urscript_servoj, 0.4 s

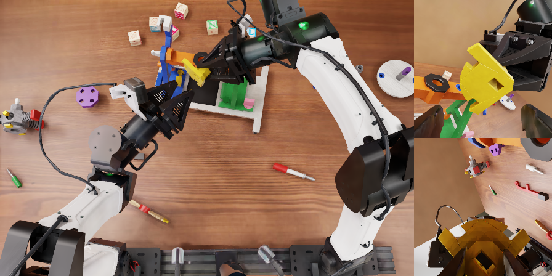R joints 19 114 104 -53 -60 51, 379 39 254, -7 90 -44, -32 -44 -84, 28. L joints -11 79 20 64 33 -36, 341 91 238, 72 -69 8, -62 -57 54, 63. Camera 37 35 886, 30 0 -95, -1 -100 -1
servoj([0.3333, 1.9972, 1.8175, -0.9263, -1.0486, 0.8899]) # right
rq_move(179) # right
servoj([-0.1977, 1.3783, 0.3427, 1.1228, 0.5750, -0.6346]) # left
rq_move(84) # left

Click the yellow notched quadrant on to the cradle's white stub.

servoj([0.3332, 1.9972, 1.8189, -0.9264, -1.0486, 0.8899]) # right
rq_move(215) # right
servoj([-0.1807, 1.3622, 0.3322, 1.1257, 0.5905, -0.6472]) # left
rq_move(83) # left
